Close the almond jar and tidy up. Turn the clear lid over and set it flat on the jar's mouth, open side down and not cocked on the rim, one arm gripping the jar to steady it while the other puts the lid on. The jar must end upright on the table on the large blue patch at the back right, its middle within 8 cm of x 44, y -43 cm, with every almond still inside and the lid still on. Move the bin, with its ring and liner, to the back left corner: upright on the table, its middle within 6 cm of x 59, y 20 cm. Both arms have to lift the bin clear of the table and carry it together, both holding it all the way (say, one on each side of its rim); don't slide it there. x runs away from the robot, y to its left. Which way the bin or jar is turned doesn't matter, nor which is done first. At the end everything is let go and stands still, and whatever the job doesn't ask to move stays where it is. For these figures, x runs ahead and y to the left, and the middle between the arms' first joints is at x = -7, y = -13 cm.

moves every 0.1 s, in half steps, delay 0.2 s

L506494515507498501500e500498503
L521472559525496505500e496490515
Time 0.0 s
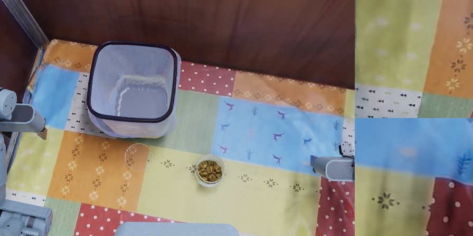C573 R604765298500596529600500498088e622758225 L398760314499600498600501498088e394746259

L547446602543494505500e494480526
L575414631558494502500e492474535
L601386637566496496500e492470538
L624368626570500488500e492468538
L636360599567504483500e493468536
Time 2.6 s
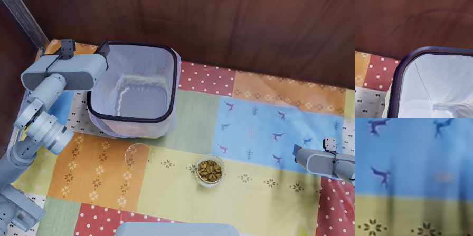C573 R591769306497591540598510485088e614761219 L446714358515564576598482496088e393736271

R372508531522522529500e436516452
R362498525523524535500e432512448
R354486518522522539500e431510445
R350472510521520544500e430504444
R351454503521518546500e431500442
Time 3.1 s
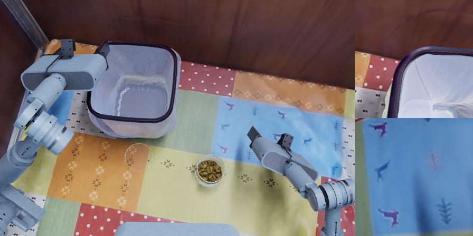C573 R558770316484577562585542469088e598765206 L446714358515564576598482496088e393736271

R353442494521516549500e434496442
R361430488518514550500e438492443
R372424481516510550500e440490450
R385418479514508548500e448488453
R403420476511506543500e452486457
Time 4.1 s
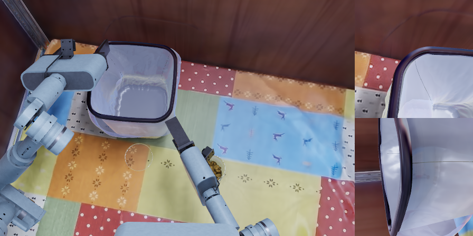C573 R497733311456527586515596478088e570762182 L446714358515564576598482496088e393736271

hold
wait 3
R496504505500500500495 L499512502500502500495
R494508508500500500495 L499522504500502500495
R492508506498500499493 L499528504499500502493e531528476
R492508506498502499493 L500528503499500502494e542534472
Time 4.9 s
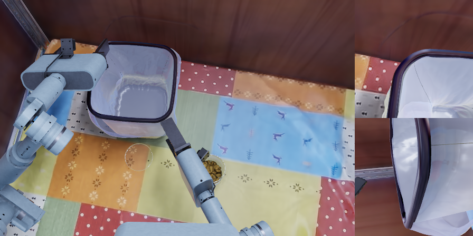C573 R495732311455524586511597479084e569761181 L446714358515563576598482495085e393736270

R491506508500502500493e512508520 L504528501498500499493
R491506508502500501493e521510528 L500528503498500499494
R492506509503498500493 L499528502498500499493e520524473
R494508510501500498493 L499528502500500500493e527526471
R494506510500502500493 L502528501500500500493
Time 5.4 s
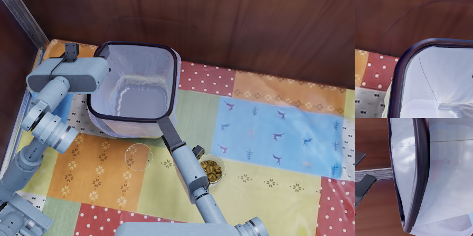C573 R492733313456524586511597479072e569762184 L446721360515564576598483495073e397742265

R492506509500500500493 L500528503500500500494
R494504510500500500493e512508529 L500528503500500500493e516518474
R495504512498500499493e514508533 L499528502498500499493e522520474
R494502513501500498493 L500528500498500499493
R494502513500500500493 L500528500499500502494
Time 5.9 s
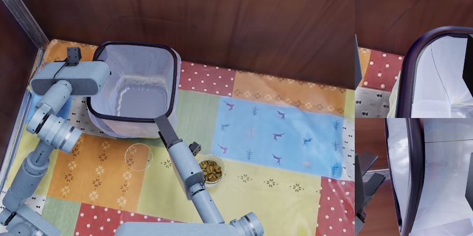C573 R490735316456524587510597478059e570762188 L445728360515563576598483495061e401748258

R494504510500500500493 L500528500499500502493
R495502512500500500493e511504525 L501528498500500500495e511516475
R496502507500500500493e515506526 L500518497e517514480
R496498507503500500493 L500516497
R495502509500500500493 L500518500
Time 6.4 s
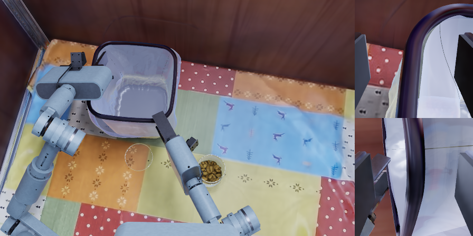C573 R489736319456524587511597478046e570763193 L445735360515564576598483495052e402751253

R496502507500500500494 L500518500
R500500503500500500493e510502513 L498508499500500500495
R500502500500500500493e510502513 L498502499500500500495
R500500500501500498493 L500500500500500500493
R500500500500500500493 L500500500500500500493
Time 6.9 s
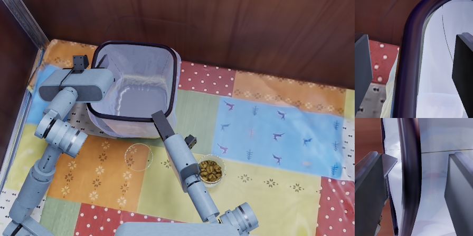C573 R488736320456524587511597478034e572764196 L446738360515564576598482495048e403753250

R500498500500500500493 L500502500500500500493
R502500501500500500493 L500500500500500500493
R500500500500500500493 L500500500500500500493
R500500500500500500493 L500500500500500500493
R500500500500500500493 L500500500500500500493
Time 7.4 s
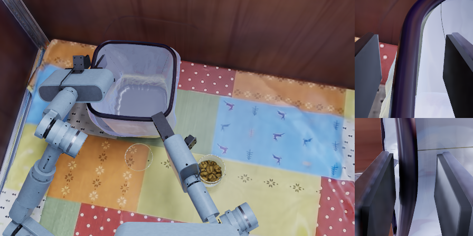C573 R488737320456524587511597478021e572764196 L446738360515564576598482495036e403753250

R500500500500500500493 L500500500500500500493
R500500500500500500494 L500500500500502500493
R500500500500500500495 L500500500500500500493
R500500500500500500495 L500500500500500500493
R502500501500500500495 L502500501500502500493
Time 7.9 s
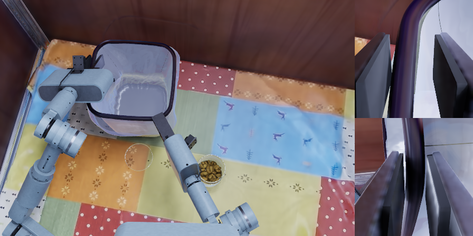C573 R488736320456524587511597479011e572764196 L446739360515564576598483495024e402753250

R500500500500500500495 L500500500500500500493
R500500500500500500495 L500500500500500500493
R498500499500500500506 L500500500500500500494
L500500500500500500495
L500500500498500499495
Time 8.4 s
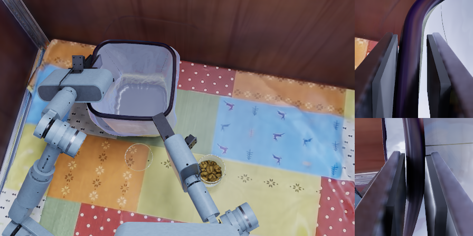C573 R488736320456524587511597479010e572764196 L445739360515564576598483495016e402753250

L500500500498498499506
hold
R500496500 L500496500
R500490500 L500490500
R500484500 L500484500
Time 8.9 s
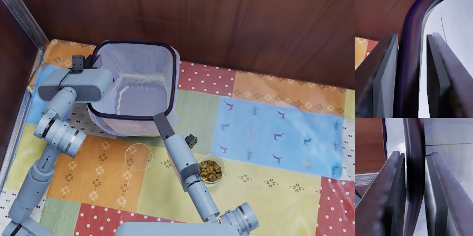C573 R488736320457524587511597479010e572764197 L445739360515564575598483495015e403753251

R500480500 L500478500
R500476500e504500527 L500474500
R499474502e504500532 L502472501e518492513
R499472502 L502470501e520490514
R500472500 L502470501
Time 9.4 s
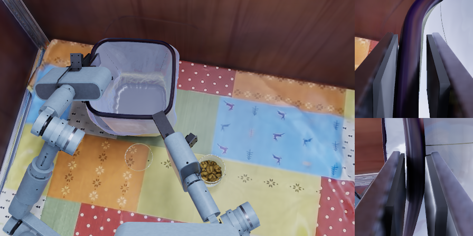C573 R488732320457525587511597478010e571763200 L445735360514565575598483495015e403751254

R500484500 L502482501
R498496499 L502494501
R498500499
hold
R492500506500496500500 L487498500500498500500
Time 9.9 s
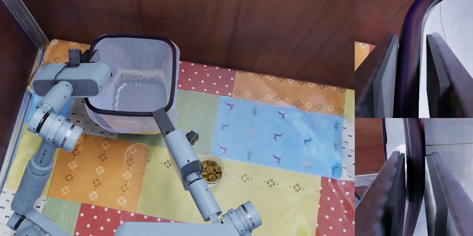C573 R489728320457524587511597478010e571763203 L445730360515565575598483495015e406749256

R485500511500492500500 L476500501500494500500
R484500513501492498500 L472500502500492500500
R483498514501492498500 L473500501500492500500
R483500514500492500500 L473500501500492500500
R484500513500492500500 L473500501500492500500
R484500513501492498500 L473500501500492500500
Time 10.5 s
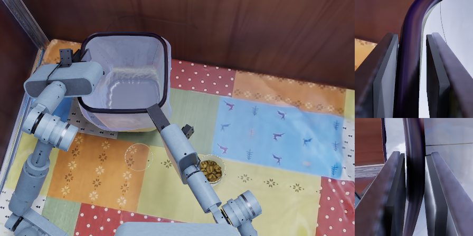C573 R485728323451524584512597479010e572763209 L439730360510565576599483501015e405750256

R483498514501492498500 L473500501500492500500
R483500514498492499500e488494514 L473500501500492500500
R483500514500492500500e485494508 L473500501500492500500
R483498514500494500500 L473500501500492500500
R483500514501494498500 L474500499500492500500e508504494
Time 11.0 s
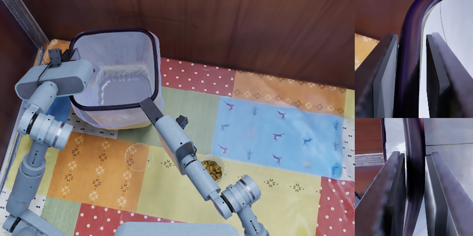C573 R480727327445525580514597480010e573762216 L432730361504565576598483508015e403750255

R483498514500492500500 L474500499500492500500e509504495
R483502514500492500500 L474500499500492497500
R481500516501492498500e485494506 L474500499498492499500
R483500514500492500500e479494503 L473500501500492500500
R483498514499492502500 L475498502502492501500
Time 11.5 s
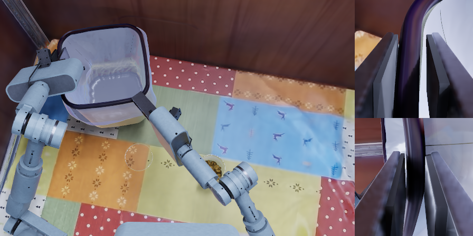C573 R475727331439524576515597481010e573761222 L424730361499565576597483516015e404750254

R483500514500492500500 L474500499500492500500
R481500516501492498500e487492512 L474500499500492500500
R480502515501492498500e479492506 L473500501500492500500
R481500513500494500500 L476500501500492500500
R483500514500494500500 L476500501500492500500
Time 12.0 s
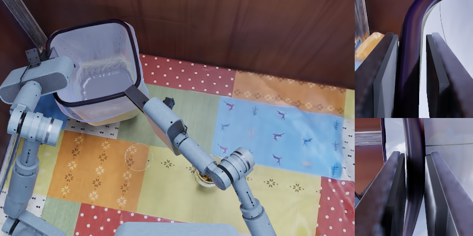C573 R470727335434524571517597483010e570759226 L417730361493564576596484523015e403751254

R481498516500492500500 L474500499498492499500
R481500516500492500500e484490513 L474500499500492497500
R481498516500492500500e475490505 L476498501501492498500e508502496
R478500513499492502500 L476500501500492500500e510502498
R480500515500492500500 L476500501500492500500
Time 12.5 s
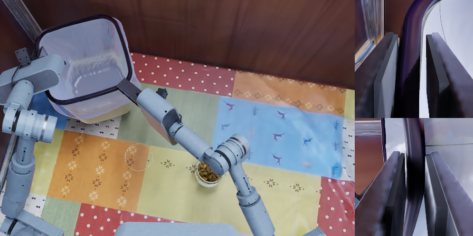C573 R465727339429524566518597484010e568757231 L410730361488564575594483530015e402750254

R481500516500492500500 L474500499500492500500
R481502516500494500500e478488508 L476502501500492500500
R481504513500494500500e469490500 L477504502500494500500
R479506509 L480508502
R481514507 L482514503
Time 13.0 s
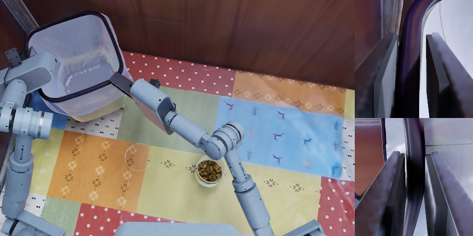C573 R460728343424524561519597485010e565754235 L404730361482564574591483537015e402751253

R482516506 L482516506
R482518503 L482518506
R481516505e476494491 L481518505e503506490
R481516505e475494489 L482518503e506506490
R485516503 L486518504
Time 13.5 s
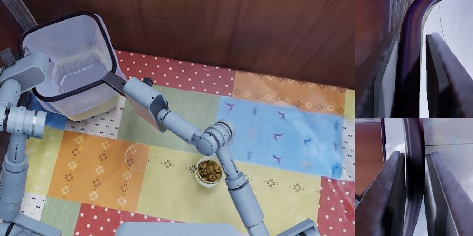C573 R455732345424524560519597485010e562753235 L399734362482564575591483537015e399752251

R489516504 L489516504
R493516502 L494514500
R496514499 L497514500
R498508499500500500530 L498510499500498500526
R500502500498500499530e492498494 L500504500500498500526
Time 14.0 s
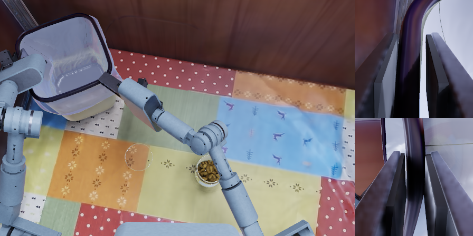C573 R452735346424524560519597485010e559752234 L396738363481564575591483537015e399753248

R500500500498500499515e491498495 L500500500499500502510
hold
L500500500
hold
R508498494 L503492497
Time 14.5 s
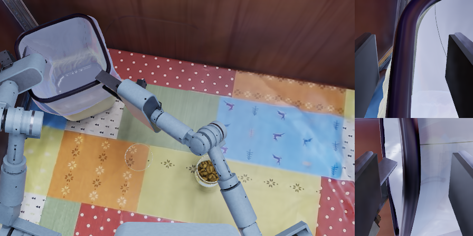C573 R452736346423525559520597485040e559752233 L395738363481564575591482538040e399754248

R515496489 L502482494
R509496492 L503486497
R508498494500500500512 L501486498
R512496492500500500512 L500484494
R511498493 L501484496
R508496494500500500512 L501486498500502500513
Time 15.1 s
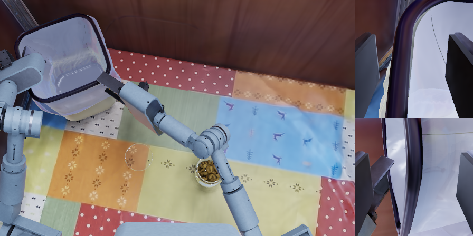C573 R454735343423524559520597485051e560753231 L396735362481564574591483538040e400753250

R508494494500500500512 L501486498500502500513
R509494495 L500488497e513496506
R508496496 L500488497e515498504
R508490494500500500512 L501484496500500500517
R509484492500500500512 L502478494500500500517
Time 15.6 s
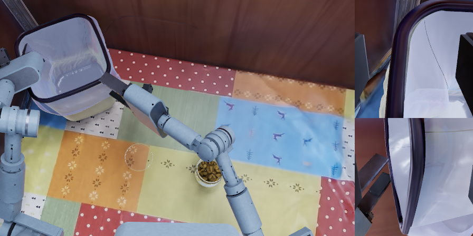C573 R456734341423524559519597485064e561754230 L396732361481564574591483537053e401751252

R512482492500500500515 L502476494500500500522
R512484492500500500512 L502474494500500500518
R505492497 L503486497
L500496500
hold
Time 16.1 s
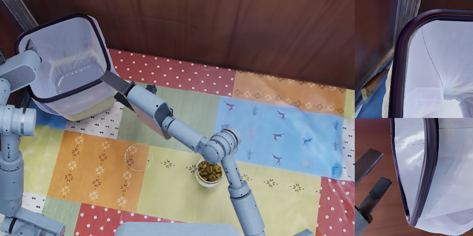C573 R458730339423524559520597486088e561755230 L396726360481564574591483538088e402750255

hold
R503500500e501500498
R506502500501500498500e501500498
R510508501502498494500e500500497
R514510502505496491500e500500497
R519510503506496490500e501502496
R524514502507496488500e500502494
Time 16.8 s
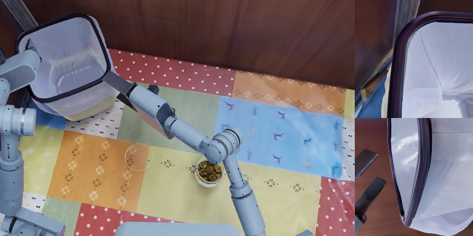C573 R460731340423526559523597487088e561755229 L397726360481564574591483538088e402749255

R530518502509494486500e501502493
R534522500509492484500e501502493
R537522500510490482500e499502492
R540522499513490482500e499502492
R545526496514488480500e501502490
